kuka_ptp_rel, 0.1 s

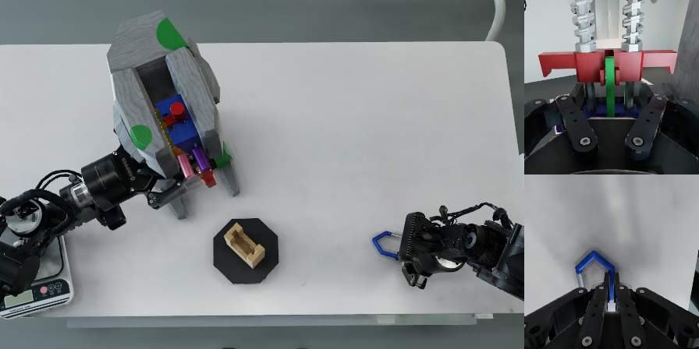R joints 63 -32 -32 66 -121 5 22, 311 -261 14, 6 26 -96, -97 23 0, 7. L joints -46 46 -15 -75 -83 -34 40, 435 133 345, 48 -88 7, 88 48 0, 67. Camera 141 18 1183, 28 1 -96, 2 -100 0

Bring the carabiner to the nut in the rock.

R: GRIP(0.0)
L: PTP_REL {A1 0.81, A2 -0.72, A3 -0.19, A4 0.27, A5 -0.18, A6 -1.36, A7 -0.39}
L: GRIP(66.1)
